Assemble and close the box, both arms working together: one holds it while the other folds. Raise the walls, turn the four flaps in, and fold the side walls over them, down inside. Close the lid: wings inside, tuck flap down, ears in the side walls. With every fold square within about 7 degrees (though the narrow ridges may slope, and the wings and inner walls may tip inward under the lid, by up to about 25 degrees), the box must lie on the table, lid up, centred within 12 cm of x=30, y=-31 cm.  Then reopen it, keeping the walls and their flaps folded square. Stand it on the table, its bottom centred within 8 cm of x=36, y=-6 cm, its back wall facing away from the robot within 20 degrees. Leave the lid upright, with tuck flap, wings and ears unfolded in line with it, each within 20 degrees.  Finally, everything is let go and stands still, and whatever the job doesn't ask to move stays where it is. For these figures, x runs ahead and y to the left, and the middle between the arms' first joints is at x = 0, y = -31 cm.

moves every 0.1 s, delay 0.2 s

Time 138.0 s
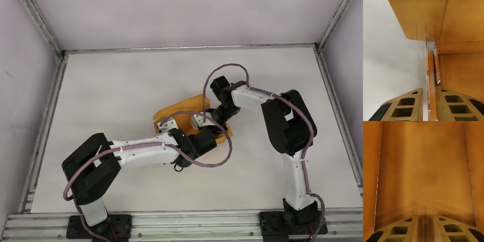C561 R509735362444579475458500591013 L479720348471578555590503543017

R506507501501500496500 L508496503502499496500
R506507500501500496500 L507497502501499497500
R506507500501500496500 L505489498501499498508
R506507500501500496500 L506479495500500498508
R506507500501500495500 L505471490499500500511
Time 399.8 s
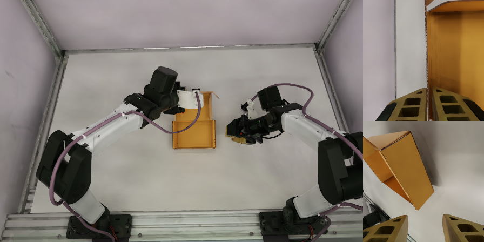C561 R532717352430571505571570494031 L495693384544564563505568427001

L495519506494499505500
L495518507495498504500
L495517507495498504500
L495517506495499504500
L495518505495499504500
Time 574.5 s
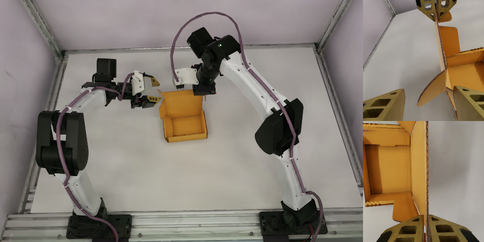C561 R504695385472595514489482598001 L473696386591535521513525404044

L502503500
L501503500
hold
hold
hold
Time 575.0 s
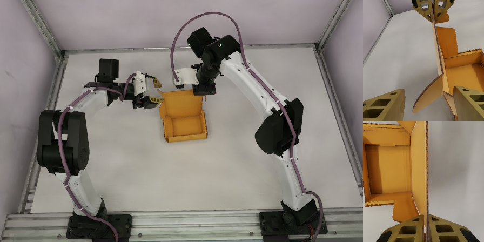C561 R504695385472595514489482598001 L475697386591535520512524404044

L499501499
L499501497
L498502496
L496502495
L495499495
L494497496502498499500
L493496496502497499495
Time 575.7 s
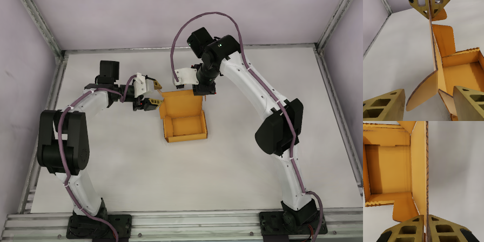C561 R504695385472595514489482598001 L475699385591536519511522403044

L493496495502497499495
L493496495501496500492
L493496496501496500492
L494496495500496500492
L493496497500497501492
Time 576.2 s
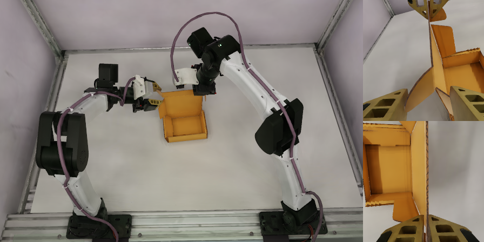C561 R504695385472595514489482598001 L474699384592534521513524404038

L494495498501497501492
L494495499501498501492
L495495499501498501492
L495494499501498502492
L496495499501498502492
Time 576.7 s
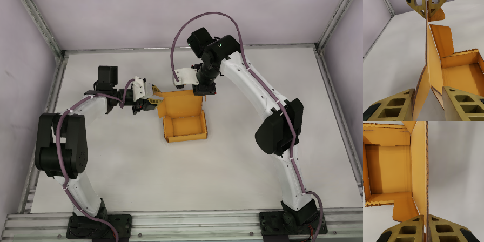C561 R504695385472595514489482598001 L474699383592533522515523404021

L496495499501498501493
L497494499
L498493499
L499494500
L499496500
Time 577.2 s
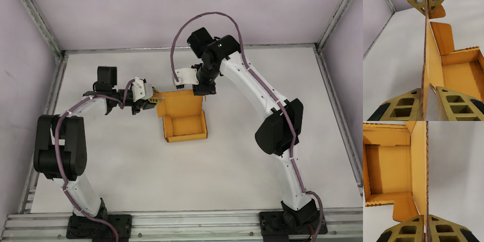C561 R504695385472595514489482598001 L473699383591535524516523404010

L500497500
L500498500
L501498500
L501498500
L501498500
L501498500
L501498500
L501498500
L501498500
L501498500
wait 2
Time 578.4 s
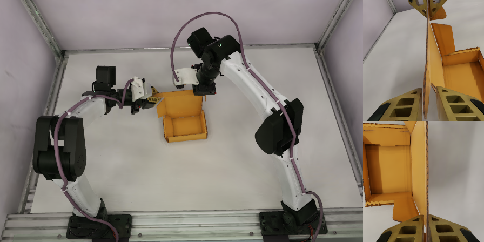C561 R504695385472595514489482598001 L473699383591534524516524404010

hold
L499499500
L498499499501498500500
L494497498501499500500
L489496497501500501500
L482495496501502501506
L478495495501503501506
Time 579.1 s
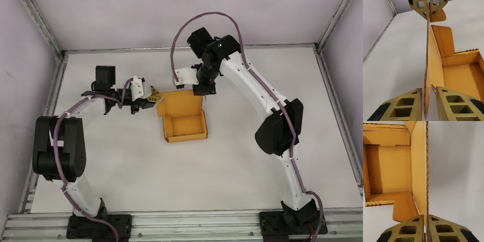C561 R504695385472595514489482598001 L472698383591534524517523404010

L476496494501506502512
L477501491500507502508
L485511489492507501509
L493523488483506499505
L499532487475505498507
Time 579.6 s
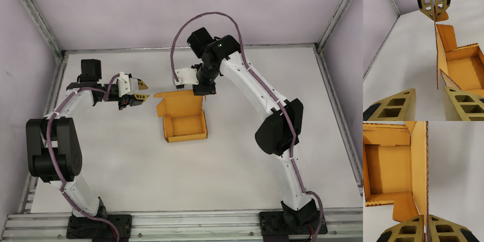C561 R504695385472595514489482598001 L463691383591534525515528405024

L500532487472504497500
L498528488472502497506
L498525488471502497500
L501531487477501497509
L505537485484501497507
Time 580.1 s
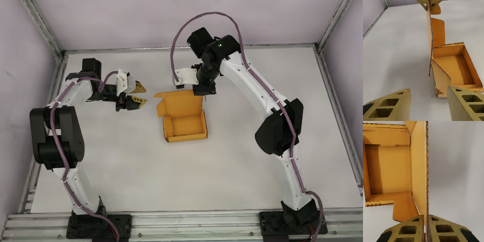C561 R504695385472595514489482598001 L461697382592537513512507401034

L512536486489501498500
L518534490491501498500
L516525496494501499500
L519521497496502499500
L519519497496502499500
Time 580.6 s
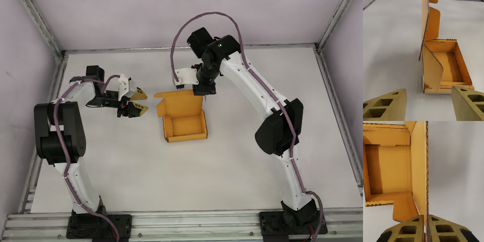C561 R504695385472595514489482598001 L462704380593537509513493401041

L518520496495501499500
L517519495495501499500
L515518496495501500500
L514516496496501500500
L511515496497501500500
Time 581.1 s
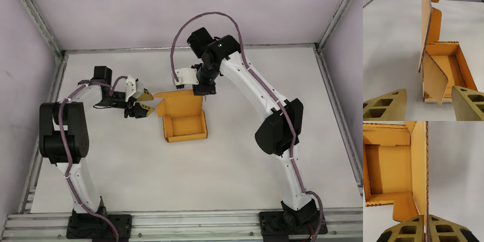C561 R504695385472595514489482598001 L467706380593536509512493401041

L511517495496501500500
L512517495496501501500
L512516494497501501500
L510516494497502501500
L506515494497501501500
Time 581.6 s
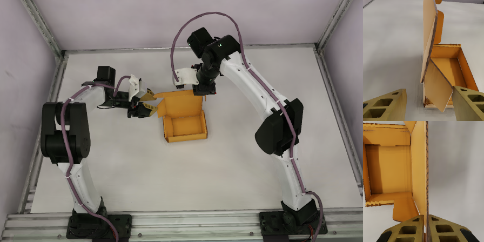C561 R504695385472595514489482598001 L470707381593535509512492401041

L505514495497501501500
L504514495497501501500
L504514494497501501500
L504514494497501501500
L503512495497501501500
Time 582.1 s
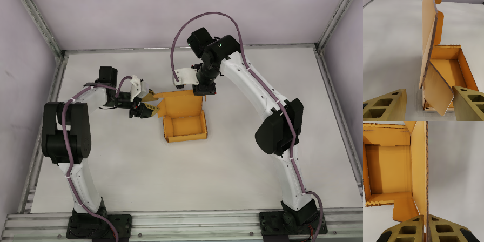C561 R504695385472595514489482598001 L471708381593535508512492401041

L502509498
L500507500
L499506500
L499503500
hold
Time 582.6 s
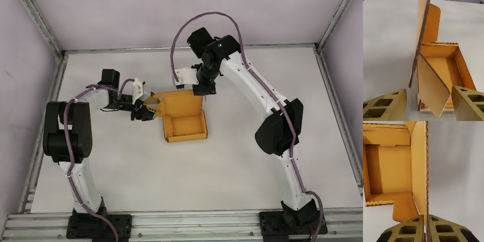C561 R504695385472595514489482598001 L472710379593535506511489401041

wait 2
L499501502501501501500
L498501504502502501500
L497500507503503501500
L496497509503503500500
L495495508502504500500
L494495506501504500500
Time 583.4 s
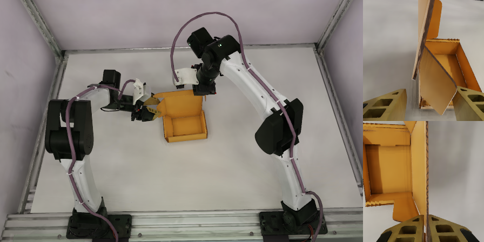C561 R504695385472595514489482598001 L472712380593536505510489401041

L495495502501504499495
L495495499500504499495
L495494499500502499492
L495493500500501498492
L495493500500500498492
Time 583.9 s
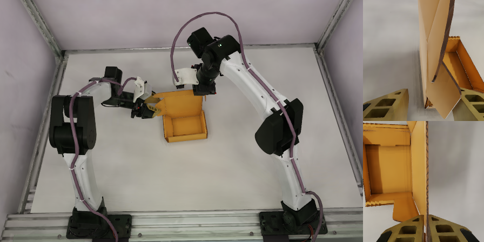C561 R504695385472595514489482598001 L472713382593537501504492400036

L495493501500500498492
L496493502500499498492
L498494502500500498492
L500496500499500498495
L501496500
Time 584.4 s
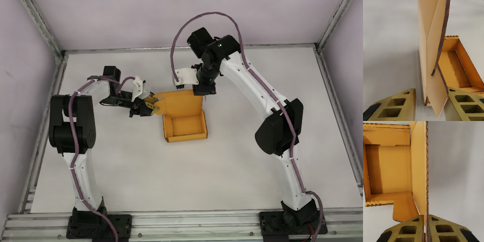C561 R504695385472595514489482598001 L471712382593537500503492400021

L501498500
hold
hold
L500500501500500500495
L500500501500500500495
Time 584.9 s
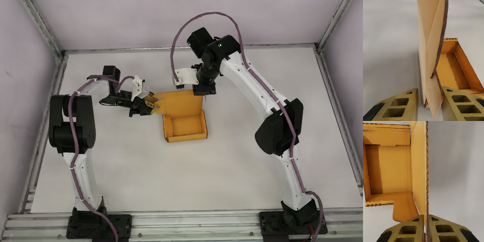C561 R504695385472595514489482598001 L471711382593536500503492400018

L500500500500500500494
hold
hold
hold
hold
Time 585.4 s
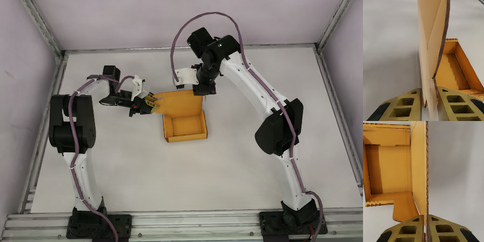C561 R504695385472595514489482598001 L471711382593536500503492400011

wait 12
L498500501
L497499502501499501500
L490497502
L484494502
L474489500501498501511
L469486499501496501511
L475489491498490503511
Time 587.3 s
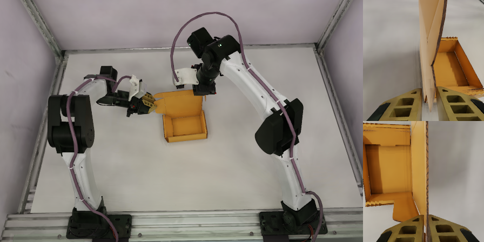C561 R504695385472595514489482598001 L468710382593536501505492400013

L484489485496485505505
L491486481496481507507
L491479491500478510505
L495483498501473512506
L498491501499469513500
